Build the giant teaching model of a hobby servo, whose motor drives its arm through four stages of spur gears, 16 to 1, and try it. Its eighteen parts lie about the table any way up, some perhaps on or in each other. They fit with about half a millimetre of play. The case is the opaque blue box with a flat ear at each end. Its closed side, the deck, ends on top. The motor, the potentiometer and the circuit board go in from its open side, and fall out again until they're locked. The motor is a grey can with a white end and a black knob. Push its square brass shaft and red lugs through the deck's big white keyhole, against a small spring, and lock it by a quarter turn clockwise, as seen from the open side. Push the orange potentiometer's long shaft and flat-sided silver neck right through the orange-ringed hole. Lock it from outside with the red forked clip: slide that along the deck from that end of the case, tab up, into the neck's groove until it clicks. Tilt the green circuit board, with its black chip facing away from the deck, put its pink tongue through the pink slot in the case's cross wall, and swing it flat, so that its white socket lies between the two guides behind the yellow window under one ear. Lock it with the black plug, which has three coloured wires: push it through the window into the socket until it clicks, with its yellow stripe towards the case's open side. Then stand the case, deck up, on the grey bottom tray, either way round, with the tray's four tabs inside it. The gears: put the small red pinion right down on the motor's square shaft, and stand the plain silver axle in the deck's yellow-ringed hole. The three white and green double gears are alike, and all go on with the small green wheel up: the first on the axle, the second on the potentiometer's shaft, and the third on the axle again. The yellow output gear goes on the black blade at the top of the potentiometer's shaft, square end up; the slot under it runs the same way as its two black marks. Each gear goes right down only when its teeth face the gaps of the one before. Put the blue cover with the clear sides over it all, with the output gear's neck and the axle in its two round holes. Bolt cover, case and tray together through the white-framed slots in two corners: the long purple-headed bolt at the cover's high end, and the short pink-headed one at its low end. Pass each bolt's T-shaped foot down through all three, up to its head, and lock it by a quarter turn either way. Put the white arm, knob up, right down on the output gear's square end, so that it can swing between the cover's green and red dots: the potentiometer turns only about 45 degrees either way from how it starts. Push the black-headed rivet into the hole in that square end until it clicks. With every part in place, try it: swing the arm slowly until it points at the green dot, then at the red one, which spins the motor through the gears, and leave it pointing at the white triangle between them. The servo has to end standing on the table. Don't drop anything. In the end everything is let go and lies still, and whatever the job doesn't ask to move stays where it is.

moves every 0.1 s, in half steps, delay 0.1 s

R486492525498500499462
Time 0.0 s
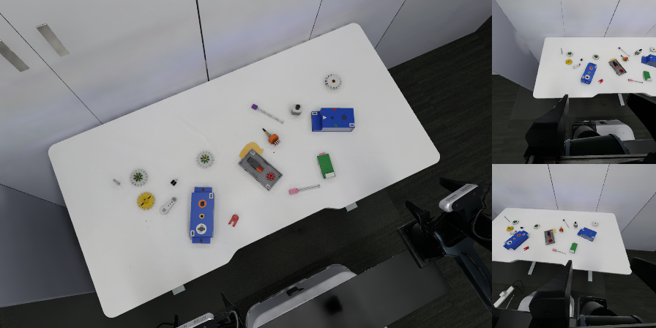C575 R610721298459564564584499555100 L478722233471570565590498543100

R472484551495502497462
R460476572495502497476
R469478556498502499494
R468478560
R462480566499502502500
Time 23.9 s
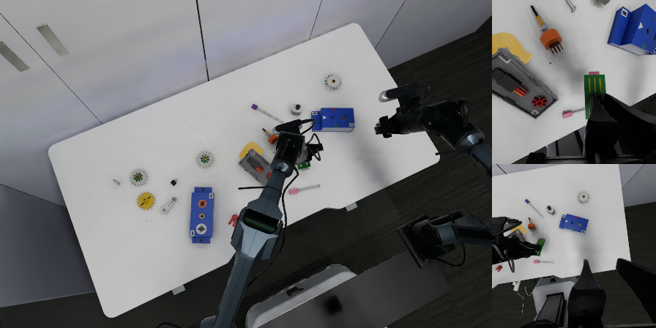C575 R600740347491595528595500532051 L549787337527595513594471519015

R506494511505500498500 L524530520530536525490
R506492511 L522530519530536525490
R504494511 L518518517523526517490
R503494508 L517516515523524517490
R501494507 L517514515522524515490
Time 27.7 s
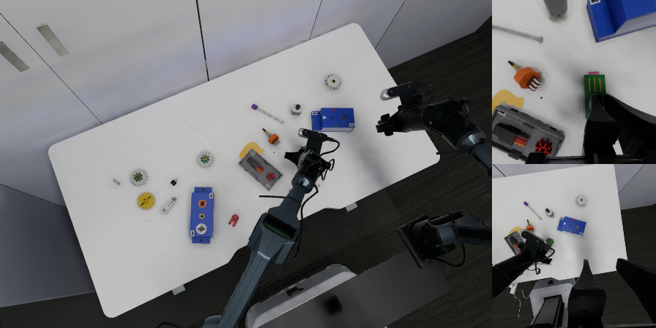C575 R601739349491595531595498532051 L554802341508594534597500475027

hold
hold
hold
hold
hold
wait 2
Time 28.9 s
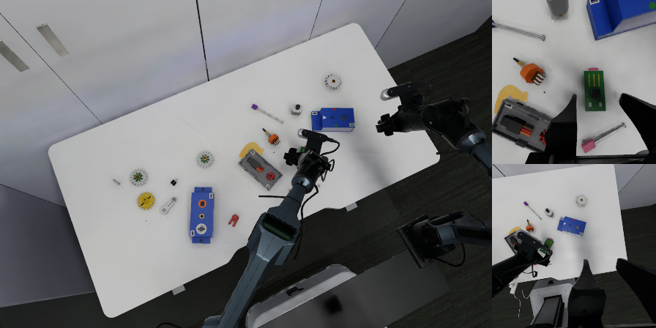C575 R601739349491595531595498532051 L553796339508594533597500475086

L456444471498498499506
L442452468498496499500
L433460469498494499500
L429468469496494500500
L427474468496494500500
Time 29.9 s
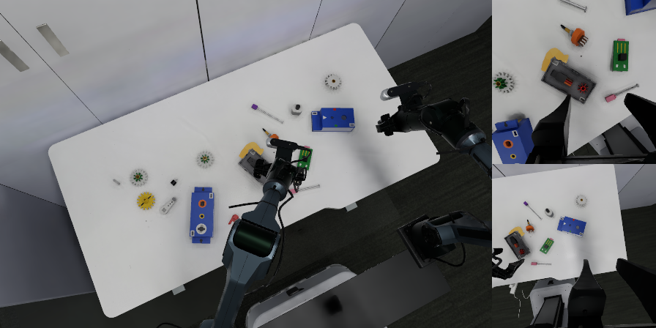C575 R601739349491595531595498532051 L527785324504597523598500482091

L426488465493492501500
L426490465494492499500
L424492464494494499500
L426492465493494501500
L425494463491494500500
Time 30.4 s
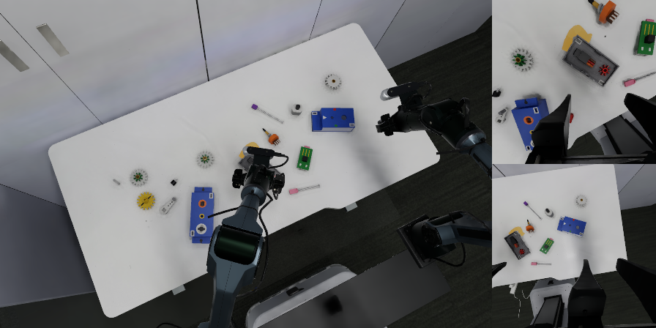C575 R601739349491595531595498532051 L511783315502599516599500488091

L425496463491494500500
L426498461491494500500
L424500460490494502500
L422502459490494502500
L422502459490494502500
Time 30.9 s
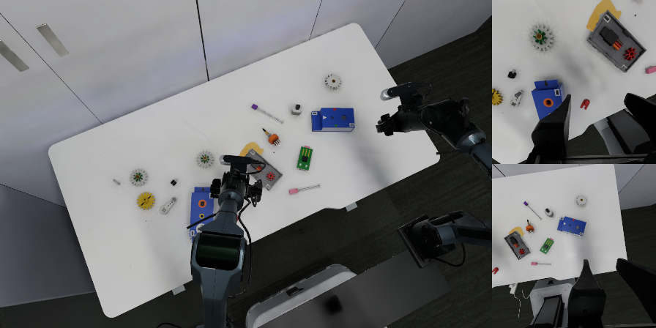C575 R601739349491595531595498532051 L494783307501600509600500493091

L423506457488494501500
L426508456488494501500
L431508459488494501500
L451506468493496501500
L462510473493498501500
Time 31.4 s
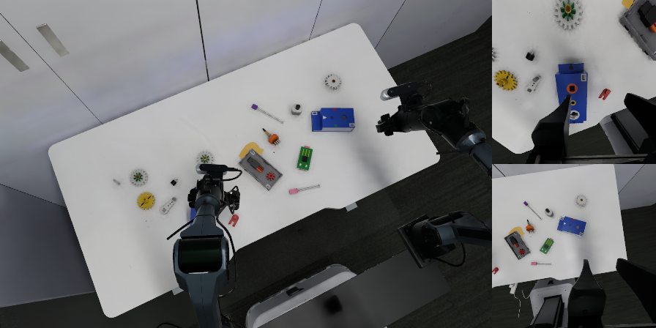C575 R601739349492595531595498532051 L479785300500600504600500498091

L469514477
L470516479
L474518479496500500500
L478518485
L484516488
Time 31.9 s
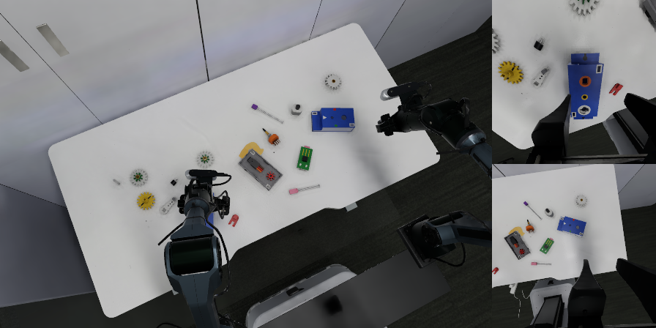C575 R601739349492595531595498532051 L474786296500600501600500499091

L485516489
L486516487497498501500
L486516487
L490514489
L493512492
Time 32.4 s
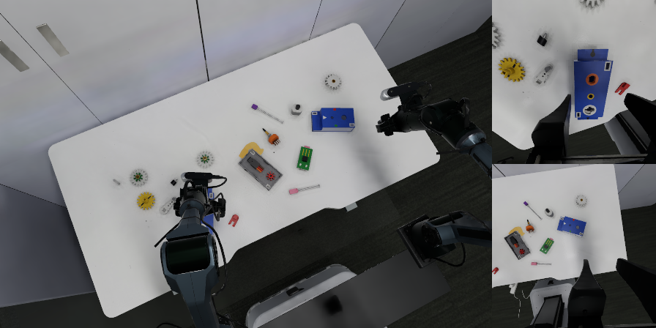C575 R601739349492595531595498532051 L471788295500600501600500500091

L496508494
L498508495
L498506495
L498506495
L498506495
L499504497
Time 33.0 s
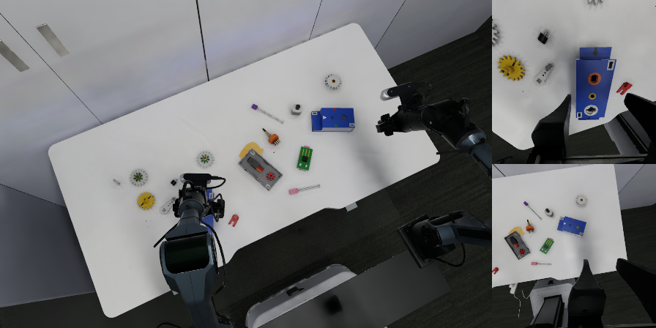C575 R601739349492595531595498532051 L471789294500600500600500500091

hold
hold
hold
L499514502
L498526504
L498532504
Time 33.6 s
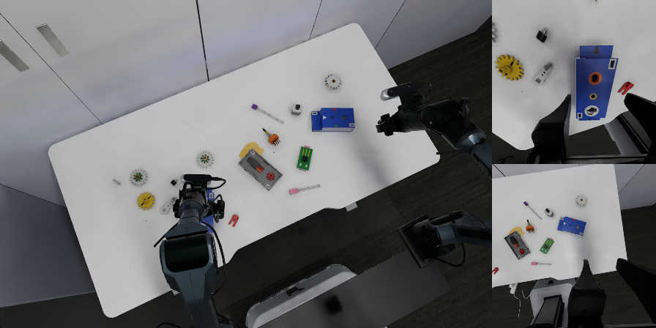C575 R601739349492595531595498532051 L471791294500600499600500500091

L497528507
L498522510
L498516510
L499514513
L498514514
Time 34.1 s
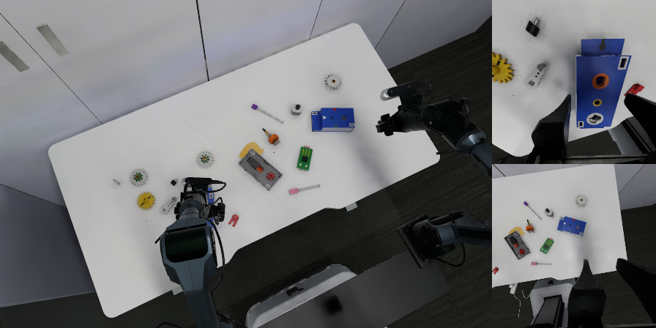C575 R601739349492595531595498532051 L471797293500600498600500499091

L499514513
L497510512
L497504512
L497498512
L497496512
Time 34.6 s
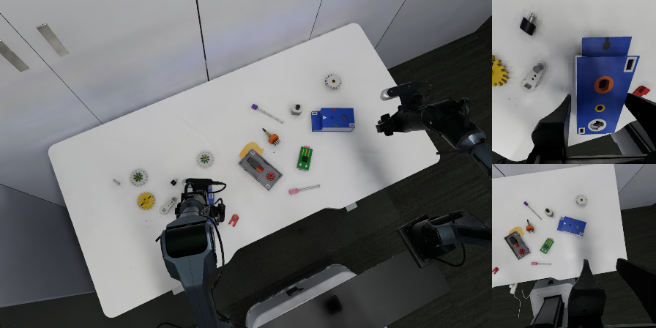C575 R601739349492595531595498532051 L471799293500600499600500499091

L499496513
L498498510
L499498506
hold
hold
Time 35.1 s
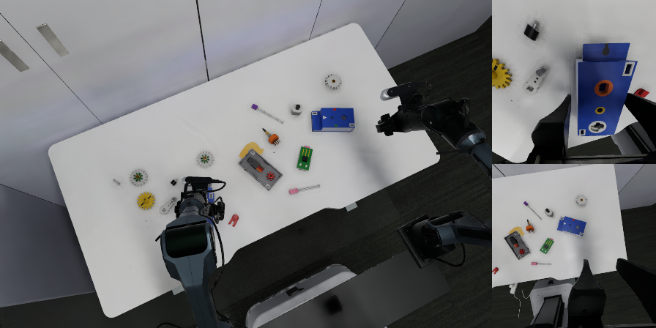C575 R601739349492595531595498532051 L471799294500600500600500499091

hold
L500500500500500500463
L500500500500500500463
L500500500500500500477
L500500500500500500486
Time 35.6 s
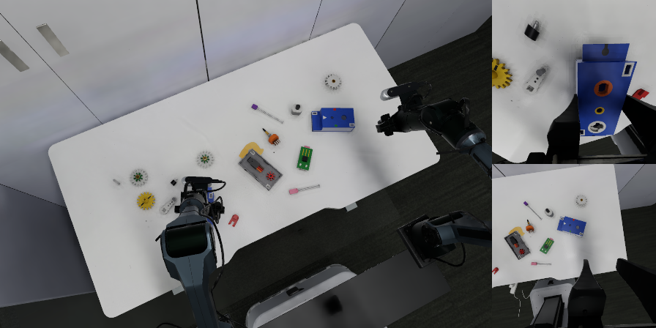C575 R601739349492595531595498532051 L471799294500600500600500499070

L500500500500500500485
L500500500500500500485
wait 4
R491494496490508507533 L500476500
R482488492479518512533 L500452500
R458494485470524517519 L520446518505516503490
R439504480465528519500 L541450535511530505490
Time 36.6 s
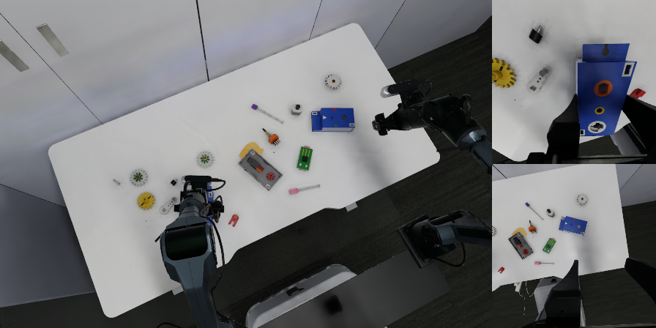C575 R599737349490596527596502528082 L470796295499600501600501499070

R422516477465528519500 L557462544513540506490
R413522474466528517500 L563464549514542507490
R432520479474522514500 L547468542513532506490
R432522481474520512500 L544468538514530504490
R427524481474520512500 L547466542515532505490
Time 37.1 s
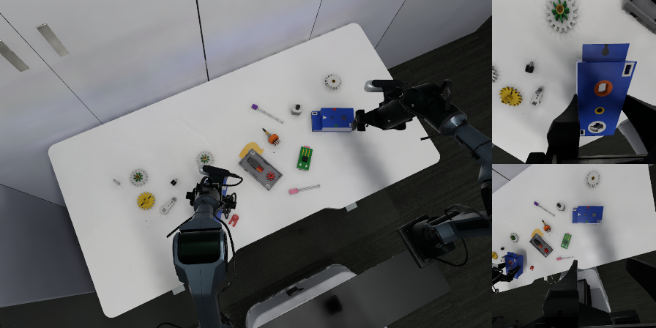C575 R584740346483598509598517508083 L480790302497600508597505477070

R429522482476520513500 L547466542515530505490
R423524480474520512500 L552462544518532504490
R419524480474522514500 L556460546518534504490
R425524480474520512500 L553462543518532504490
R422524479474522514500 L559460543520532505490
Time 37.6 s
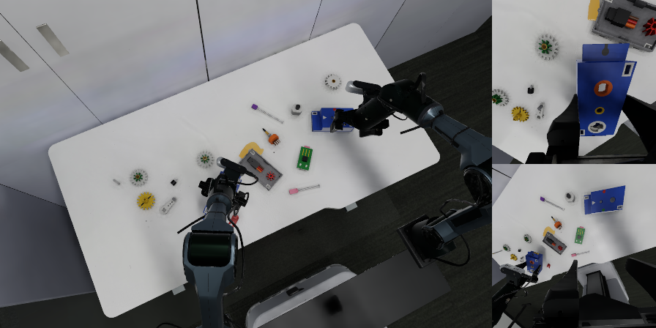C575 R569745343475597496597524492083 L489786309497599516590509458070

R418524477472522513500 L566456544520534505490
R428520479476520513500 L559458539518530504490
R428520479474520514500 L566454538521532503490
R424522478471522515500 L573452538521536503490
R438518482476520513500 L562458533519530502490
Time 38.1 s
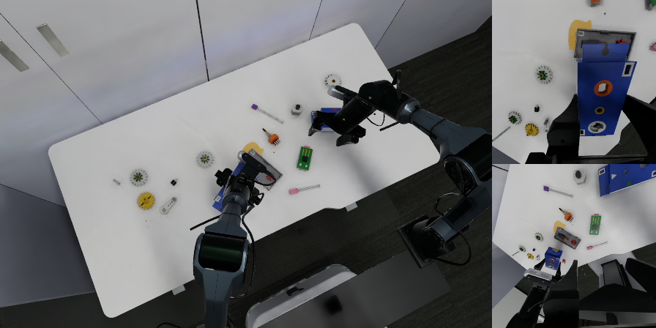C575 R555749340466593485592530474083 L500782314499597525580516442070

R439518480474520512500 L569454532519532502490
R436518481474522514500 L573450532522534501490
R443514484477520511500 L566452529520530500490
R441518479474522514500 L544462523515520501490
R437520479473526516500 L523472517511510501490
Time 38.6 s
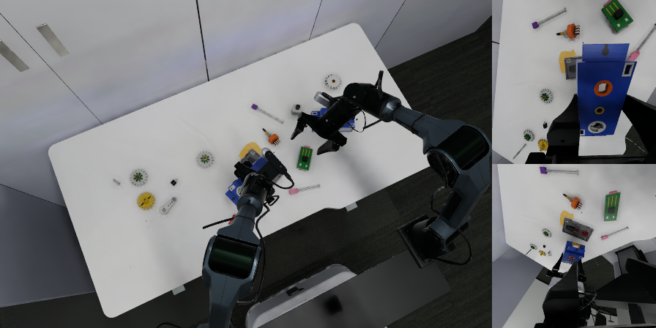C575 R545752336458587476586530459083 L511777318502595532568522430070

R435526478470528517500 L512478512509504500490
R439528480471528515500 L510478511507502499490
R451526486476524513500 L513478510506502496490
R461524488481520511500 L513480510506502496490
R470522488485516508500 L511482510505502498490
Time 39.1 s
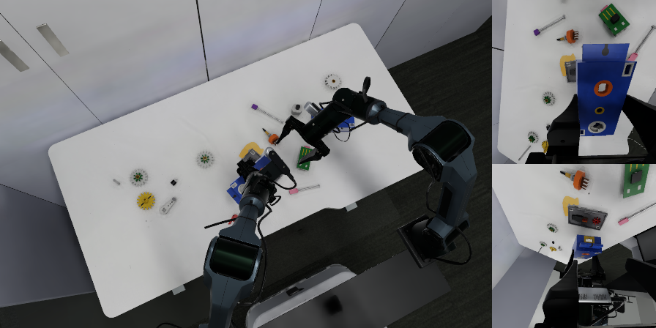C575 R533757332445577468574529440083 L512776319503594535566524429070

R477522487488512507500 L508488506
R484522488489510506500 L505494504
R485520489491508505500
R487520490492508503500
R487520490492506503500
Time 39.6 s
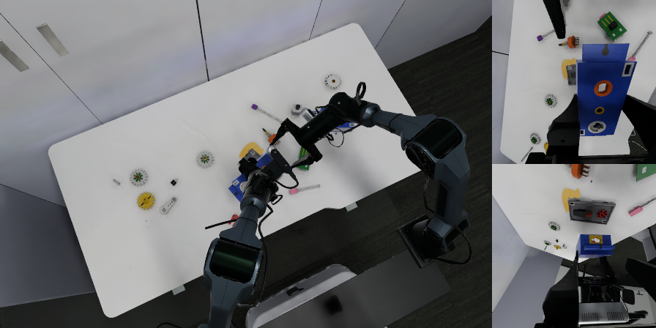C575 R529760330440573467569527433083 L513774320503593536566525429070

R487520490492506503500
R493516492495506502500
R495510496
R499508497
R501508498
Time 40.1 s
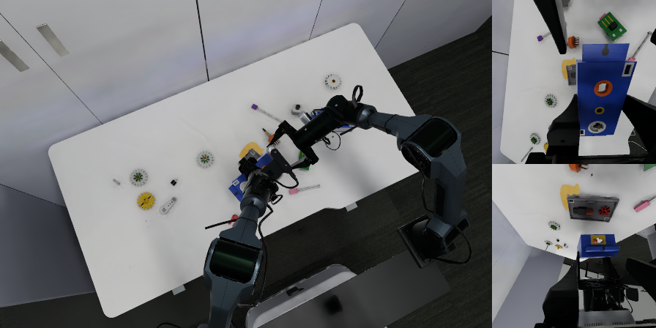C575 R527761329438571467567526431083 L513774320503593536566525429070

R500508496
R500508496
R501506498
R501506498
hold
